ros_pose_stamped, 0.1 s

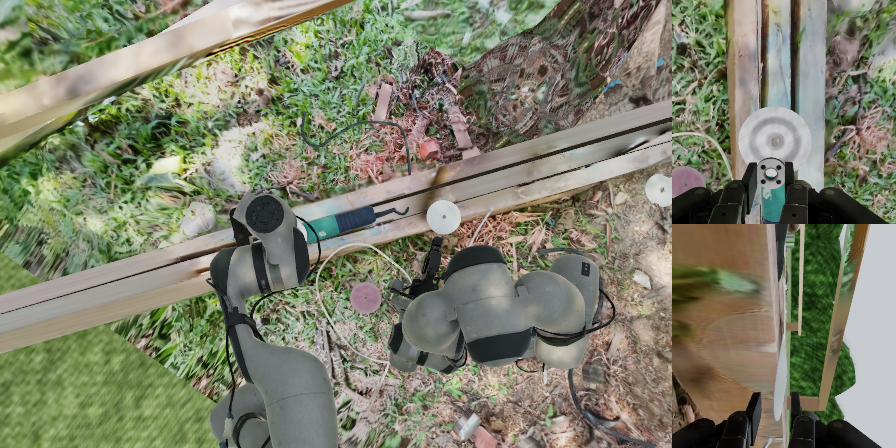R 233 -172 109, 84 -55 -3, 3 -1 100, 28. L 355 213 276, 0 0 -100, 100 -2 0, 26. Camera 206 126 1507, 11 -3 -99, -28 -96 0
right_pose: {position: {x: 0.2326, y: -0.1715, z: 0.1087}, orientation: {x: 0.632, y: 0.342, z: 0.330, w: 0.613}}
right_gripper: {position: 0.0278}
left_pose: {position: {x: 0.3552, y: 0.2129, z: 0.2759}, orientation: {x: 0.713, y: 0.702, z: 0.002, w: 0.001}}
left_gripper: {position: 0.0260}

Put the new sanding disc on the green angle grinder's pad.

right_pose: {position: {x: 0.2324, y: -0.1715, z: 0.1085}, orientation: {x: 0.632, y: 0.341, z: 0.330, w: 0.613}}
right_gripper: {position: 0.0282}
left_gripper: {position: 0.0000}
